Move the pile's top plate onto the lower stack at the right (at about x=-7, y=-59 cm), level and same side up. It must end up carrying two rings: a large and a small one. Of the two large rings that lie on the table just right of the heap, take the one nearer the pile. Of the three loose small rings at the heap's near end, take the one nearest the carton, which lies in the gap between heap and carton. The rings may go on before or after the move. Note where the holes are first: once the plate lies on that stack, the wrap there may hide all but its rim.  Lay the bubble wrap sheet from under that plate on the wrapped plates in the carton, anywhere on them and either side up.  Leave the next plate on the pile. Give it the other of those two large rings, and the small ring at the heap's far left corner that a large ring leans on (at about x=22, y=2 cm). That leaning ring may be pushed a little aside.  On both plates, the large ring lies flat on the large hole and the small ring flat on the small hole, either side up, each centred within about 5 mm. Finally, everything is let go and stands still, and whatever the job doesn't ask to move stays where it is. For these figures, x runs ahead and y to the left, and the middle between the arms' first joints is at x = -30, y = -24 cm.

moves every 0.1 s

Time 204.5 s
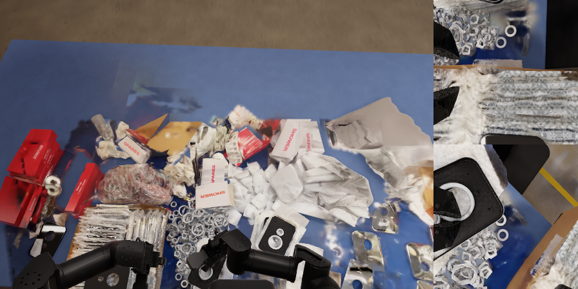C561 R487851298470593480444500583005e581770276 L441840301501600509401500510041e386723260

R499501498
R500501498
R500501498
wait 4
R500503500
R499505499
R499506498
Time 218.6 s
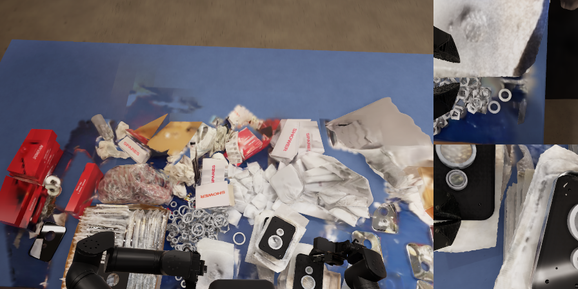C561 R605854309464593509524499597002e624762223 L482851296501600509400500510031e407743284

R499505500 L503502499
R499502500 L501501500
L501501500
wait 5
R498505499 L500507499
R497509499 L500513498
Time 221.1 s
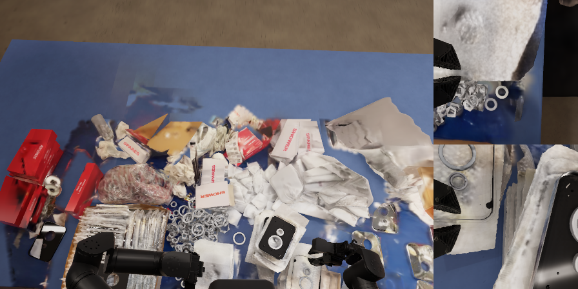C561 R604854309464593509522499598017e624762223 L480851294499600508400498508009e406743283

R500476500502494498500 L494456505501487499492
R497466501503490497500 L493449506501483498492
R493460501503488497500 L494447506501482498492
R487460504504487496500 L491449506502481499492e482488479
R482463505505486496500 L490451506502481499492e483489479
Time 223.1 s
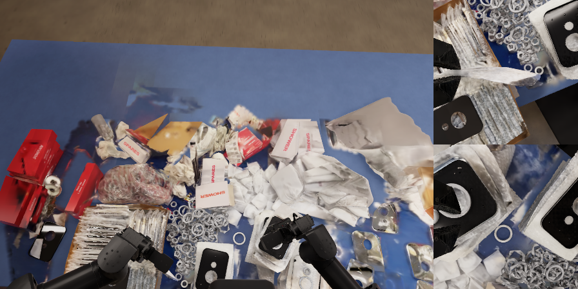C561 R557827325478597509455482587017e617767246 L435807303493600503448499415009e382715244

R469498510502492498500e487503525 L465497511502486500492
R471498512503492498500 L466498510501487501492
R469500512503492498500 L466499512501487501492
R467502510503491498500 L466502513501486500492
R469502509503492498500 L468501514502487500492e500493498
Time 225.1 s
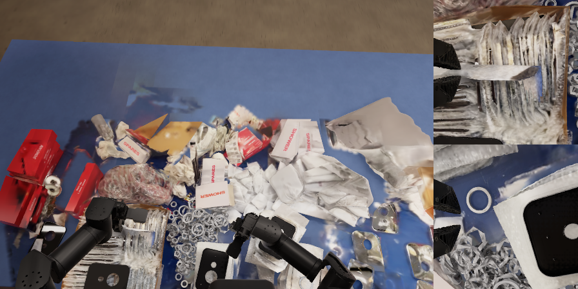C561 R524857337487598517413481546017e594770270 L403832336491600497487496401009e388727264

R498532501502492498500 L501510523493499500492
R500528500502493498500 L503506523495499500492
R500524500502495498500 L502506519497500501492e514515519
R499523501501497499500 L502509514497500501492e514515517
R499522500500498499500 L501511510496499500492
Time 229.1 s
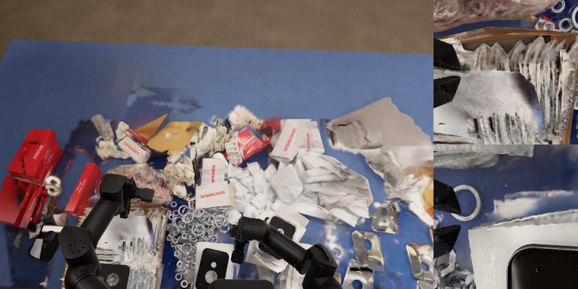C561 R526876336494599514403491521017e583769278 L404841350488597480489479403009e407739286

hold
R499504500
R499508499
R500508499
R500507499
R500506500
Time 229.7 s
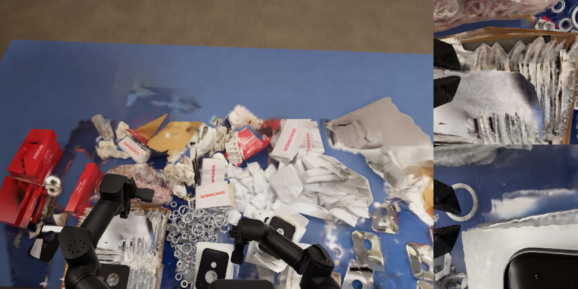C561 R526880336494599514403491520017e581769278 L404841350488597480489479403009e407739286

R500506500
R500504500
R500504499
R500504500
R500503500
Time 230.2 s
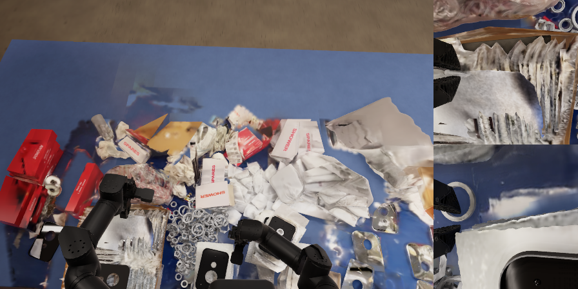C561 R526882336494599514403491521017e580769278 L404841350488597480489479403009e407739286

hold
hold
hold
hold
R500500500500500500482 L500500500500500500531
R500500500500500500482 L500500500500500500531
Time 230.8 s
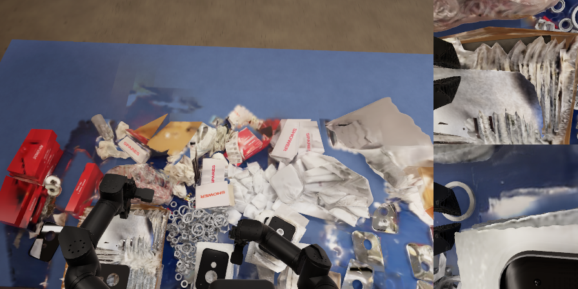C561 R526882336494599514403491521008e579769278 L404841350488597480489479403019e407739286

R500500500500500500488 L500500500500500500526
R500500500500500500495 L500500500500500500512
R500500500500500500495
R500500500500500500495
hold
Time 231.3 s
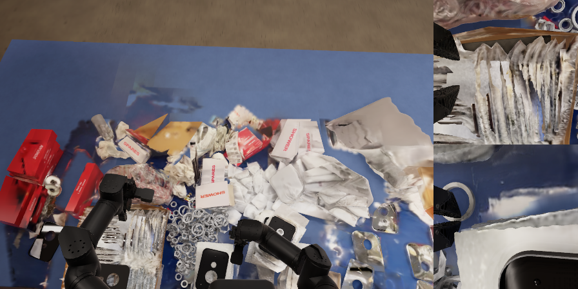C561 R526882336494599514403491520005e579769278 L404841350488597480489479403038e406739286

hold
R501496500 L505491501502501500500
R501491500 L510482502503502501500
R501484500 L523487504504502502500
R500481500 L535496506505503502500
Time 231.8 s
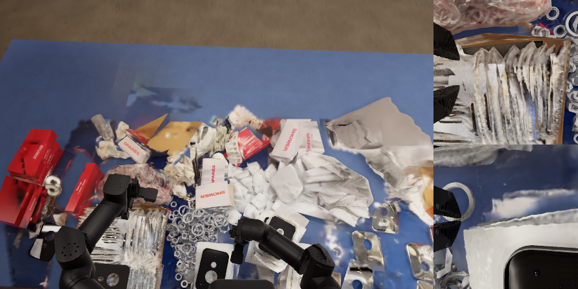C561 R526877336494599514402491520005e583769278 L409836352486598486488484402038e404738284

R500482500 L538502504504504501500
R501475499 L536506502503503501500
R501467499 L536508502503503502500
R500464500 L539509502504503502500
R498464497500499500496 L539509502504503501500
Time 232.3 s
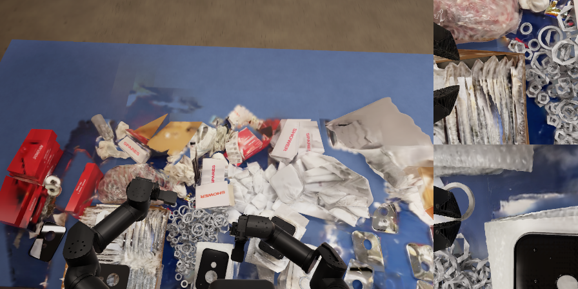C561 R525863335494599514402491520004e590767277 L426838355482598495485492401038e407740286

R496464494501497499496 L539509501503503501500
R494464493501496499496 L538509502503503502500
R488475484500495500496 L539509502504503502500e517516506
R483486476500494499496 L538509502504503502500e517517505
R480493468499494499496 L539510500503503501500
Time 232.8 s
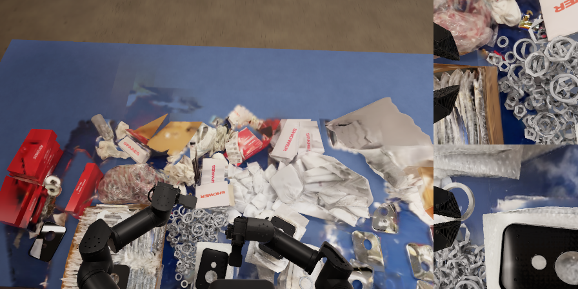C561 R520850328495599514401494512004e593767276 L444841357479598504481500402038e415746289

R477497466499494499496 L538510502503503501500
R478500467500494499496 L536512502504503502500
R477501466500493499496 L535513502504503502500
R486501477499496499496 L522510499
R485501478499496499496 L511519500502502501500
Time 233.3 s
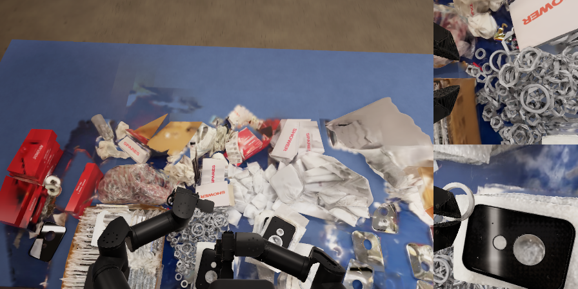C561 R510850315496599514400496503004e589770273 L458845360477597513477507403038e425752292

R483501474500496499496 L504529504503501502500
R477501465499494499496 L508536500502502502500
R486500476499496500496 L506523498
R485500478500496500496 L499524497
R483501474500496499496 L493530502
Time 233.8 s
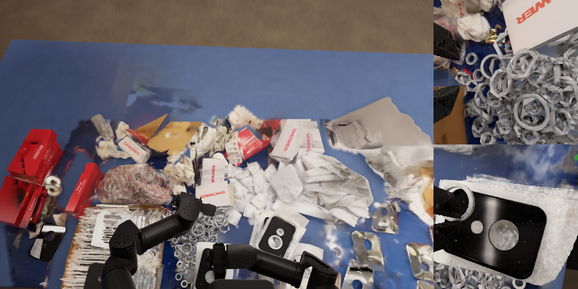C561 R502850304497599514400498496004e584773271 L459857362476595517475511404038e431757291

R477501465499494499496 L491536500
R485500477499496499496 L495524498
R488502481499497499496e491500502 L497521498
R489504482500497499496e491500503 L497522500
R488504482500496499496 L496522499
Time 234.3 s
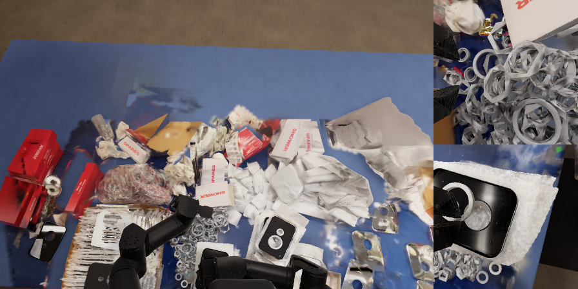C561 R494851293498599513401499489004e579775270 L456869364475595517475510404038e437761291

R490503486 L496519498
R492502488500498500496 L498515498
R494503489 L499513498
R496502491499498499496 L500510498
R498504494e497497505 L501508498
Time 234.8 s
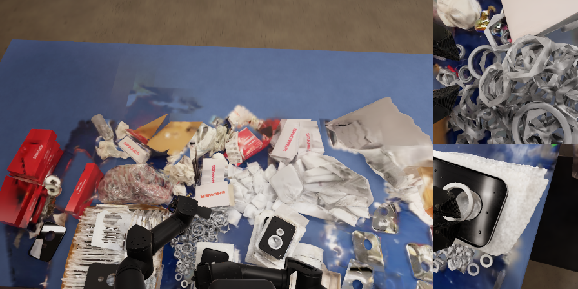C561 R491852288498599512401500486004e576776269 L454875365475595517475510404038e442763291

R499505497e499497505 L500508497
R501505501 L501507497
R500506500 L501507497
R500506500 L501507498
R500503499 L502505497
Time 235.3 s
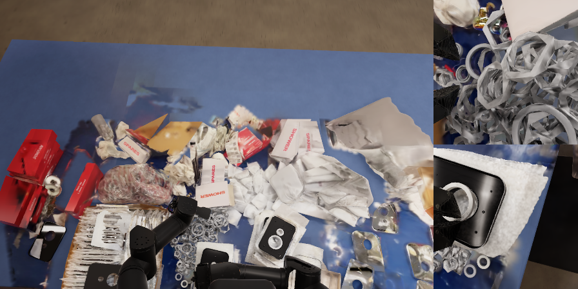C561 R491855288498599512401500485004e575775271 L454877365475595517475510404038e445763291

L502503497
L503503497
L502503497
L502502497
L502502497
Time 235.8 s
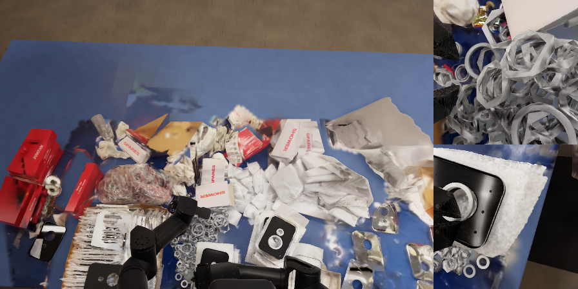C561 R491855288498599512401500485004e575775270 L454877365475595516475510404038e445763291

L502502498
L501501498
hold
hold
hold
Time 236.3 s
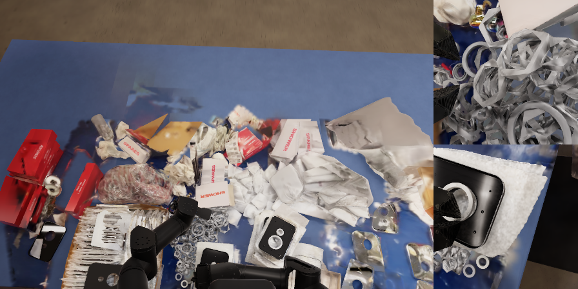C561 R491855288498599512401500485004e575775270 L455878364476596516475510404038e445763291

hold
hold
hold
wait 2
R501503500 L498504502
R501506499 L496507503
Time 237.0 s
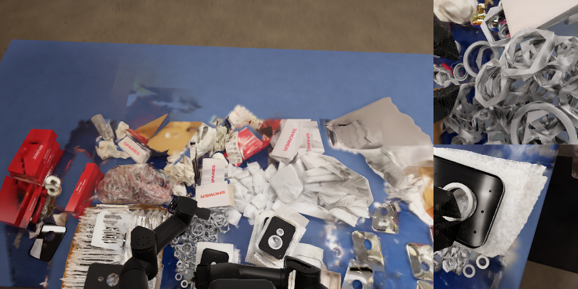C561 R491856288498599512401500485004e575775270 L453879365475596516475510404038e446764291

R501506499 L498505502
R501504499 L500505501
R500503500 L501506501
R500504500 L501506500
R500504500 L501505500
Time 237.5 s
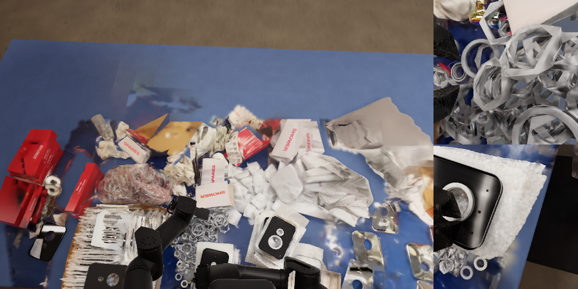C561 R491857288498599512401500485004e575775270 L452881365475596516475510404038e450764291

R500503500 L502506501
L502505501
L502503500
hold
L502501500
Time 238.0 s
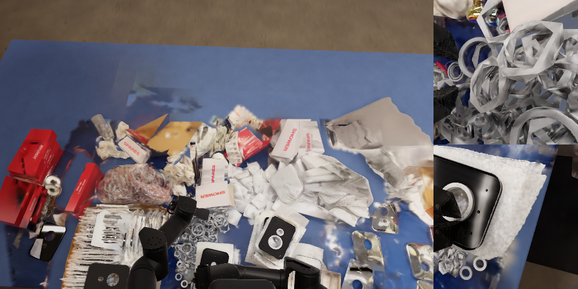C561 R491858288498599512401500485004e575775270 L452883365475596516475510404038e454764291

L502501501
L502500501
L502500501
hold
hold
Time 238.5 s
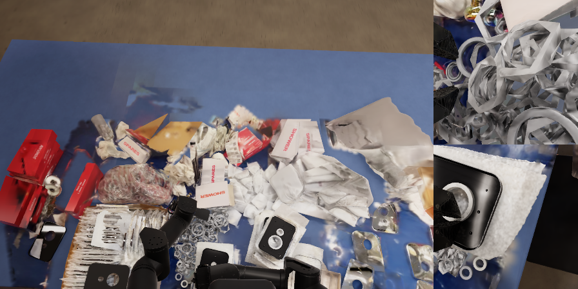C561 R491858288498599512401500485004e575775270 L453883365475596516475510404038e455764291

hold
hold
R500501500500500500515 L500499501500500500486
R500501500500500500515 L500499500500500500486
R500500500500500500512 L500500500500500500488
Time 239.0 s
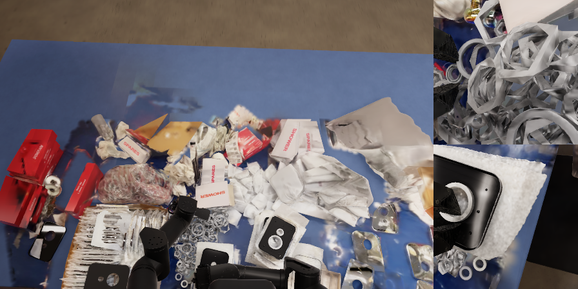C561 R491858288498599512401500485015e575775270 L453883365476596516475510404030e455764291

R500499500500500500505 L499500500500500500494
L499500499500500500495
L499500499500500500495
L499501499500500501505
hold
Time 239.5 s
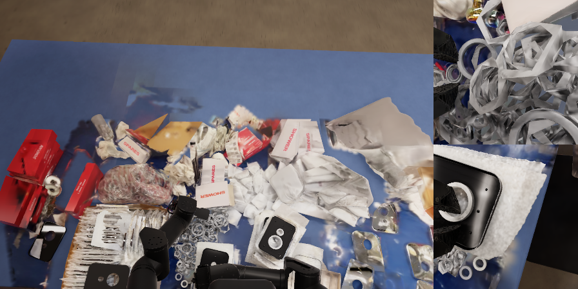C561 R491858288498599512401500485017e575775270 L453883365475596516475510404029e454764291

R500495500 L501498499
R500491500 L500495499
R501485501501501500500 L498492499
R503482503 L500490499
R514474505504503501532 L504481498500501500500
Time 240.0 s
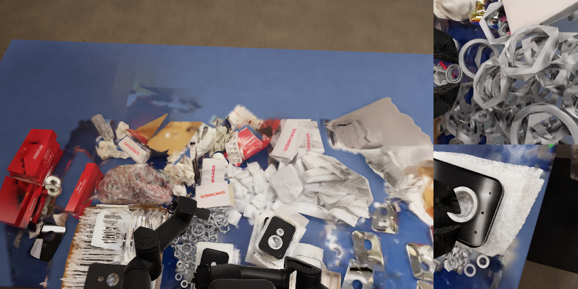C561 R492851288498599514401500486021e577775270 L453879364475596515475509404029e447764290

R527467508507505501532 L508473496500503500500
R535475508507505500525 L514471492501508499500
R535484507505504500510 L518474485501512499500
R536488507505504500500e535489500 L519476480500513500500
R523493505503503500500e522490504 L512485489500508500500
